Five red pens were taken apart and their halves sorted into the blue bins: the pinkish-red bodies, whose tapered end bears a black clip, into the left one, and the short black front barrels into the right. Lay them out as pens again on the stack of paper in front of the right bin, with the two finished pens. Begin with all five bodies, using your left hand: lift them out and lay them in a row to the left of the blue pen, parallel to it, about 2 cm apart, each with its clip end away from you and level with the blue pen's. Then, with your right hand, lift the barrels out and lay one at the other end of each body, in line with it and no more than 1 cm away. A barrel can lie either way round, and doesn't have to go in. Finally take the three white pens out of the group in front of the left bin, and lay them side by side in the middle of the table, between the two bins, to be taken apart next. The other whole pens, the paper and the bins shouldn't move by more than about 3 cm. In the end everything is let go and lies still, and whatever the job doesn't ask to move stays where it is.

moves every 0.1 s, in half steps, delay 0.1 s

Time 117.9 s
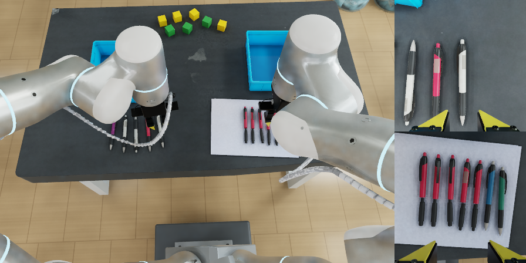C568 R563711341500600500600500505044e602575252 L472724344501600500598499520023e394596273

L490578526
L488584512
L491574500
L495552496
L497538497
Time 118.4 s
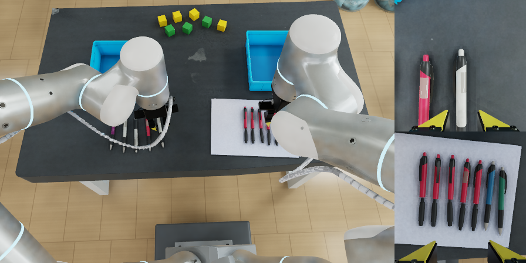C568 R563711341500600500600500505044e602575252 L471739349501600500598499520023e397601283

L496522498
L496514498
L496506498500498500477
L498504499500498500477
L496504498499500502490
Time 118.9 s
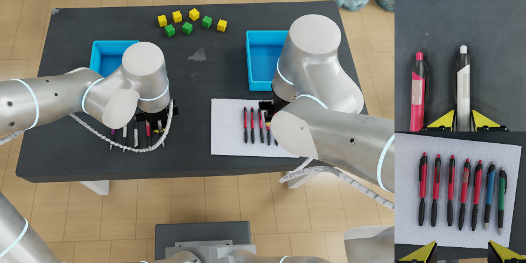C568 R563711341500600500600500505044e602575252 L471743349501600500598499520010e398603285

L496502498499500502491
L496502498499500502491
L497502497500500500491
L497502497
L497502497
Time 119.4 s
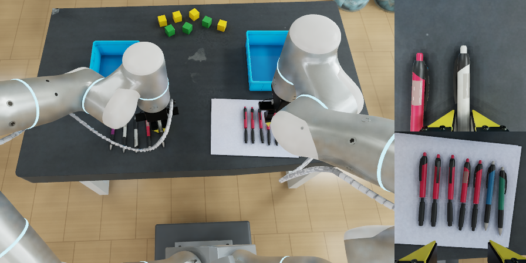C568 R563711341500600500600500505044e602575252 L471743349501600500598499521010e398602285

L497502497
L497502497
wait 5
L498498499
L498492499
L498476499
L502460501
L514444526503502499491
L527438547
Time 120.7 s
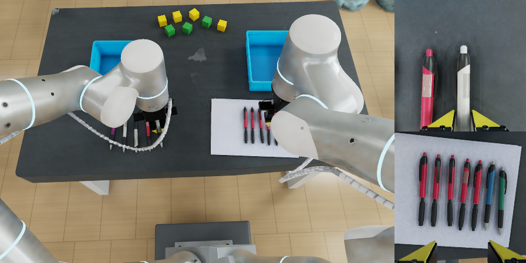C568 R563711341500600500600500505044e602575252 L470739348500600498598501520010e399602284

L548450588505506498491
L564470612503508497491
L575488626503508499491
L575496630503510499491
L577500631503510499491
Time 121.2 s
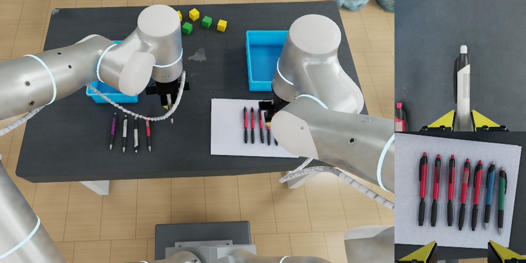C568 R563711341500600500600500505044e602575252 L483731371500600499599500513010e410607294

L576500633503508499491
L577502631503508499491
L577502631503508499491
L572516613502506496491
L567528596503504497491
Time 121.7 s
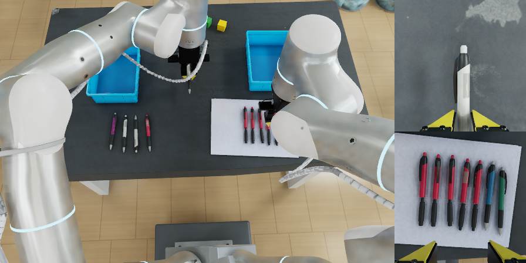C568 R563711341500600500600500505044e602575252 L499732400500600499600500505010e427621309

L546540558
L536544532
L523536513
L515528507
L509516504
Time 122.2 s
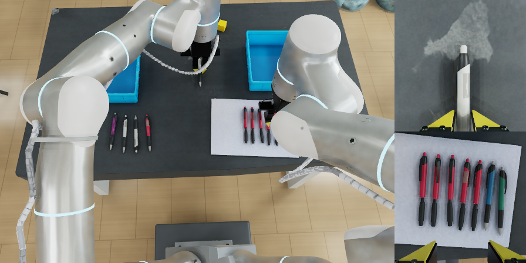C568 R563711341500600500600500505044e602575252 L505741407500600499600500504010e436632315

L507508503
L505502502
L503498503
L503498503
L503498503
L504498502
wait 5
L500500500500500500514
L500500500500500500505
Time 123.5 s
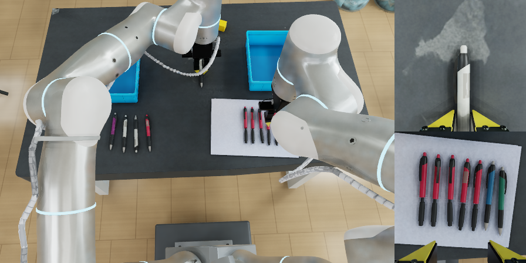C568 R563711341500600500600500505044e602575252 L506742408500600500600500504012e437634316

hold
hold
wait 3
L498496499
L499492497
L498484499
